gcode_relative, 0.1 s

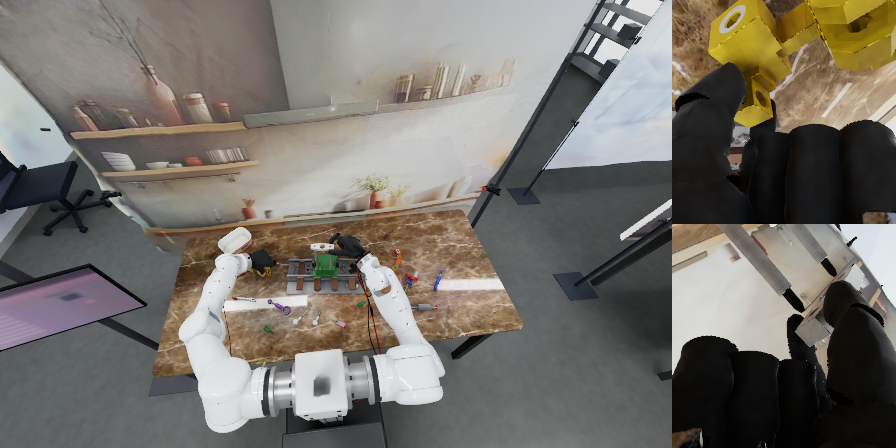R 511 -53 313, 10 100 -1, -100 10 -1, 21, tips 11 -125 206, 17 -158 189, -24 -127 100, -12 -128 91, 9 -120 81. L 579 259 73, -9 -8 -99, 79 -61 -2, 18, tips -19 129 201, -11 150 191, -28 125 101, -16 123 93, 2 118 87. Camera -116 -40 1262, 62 -4 -79, -9 -100 -2

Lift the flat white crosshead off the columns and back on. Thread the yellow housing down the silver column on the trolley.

T1 G91 G1 X-7.9 Y-4.3 Z2.4 A0.0 B0.0 C0.0 S0.0
T2 G91 G1 X-2.1 Y-1.1 Z14.1 A-0.7 B0.1 C-0.1 S0.0
